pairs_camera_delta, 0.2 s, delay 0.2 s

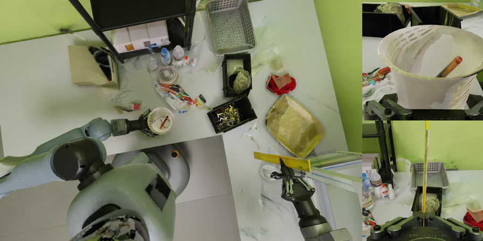R 326 130 646, -17 -81 56, 98 -16 7, 3. L -87 7 986, 87 -11 49, 16 98 -7, 94. Camera 1052, 1 -6 -100

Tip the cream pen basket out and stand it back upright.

R: position x=+7 y=+36 z=-3 rotation rx=+0.7 ry=+1.7 rz=+1.0 grip=-3 | L: position x=+0 y=-1 z=-12 rotation rx=+0.1 ry=+0.4 rz=+0.0 grip=-16
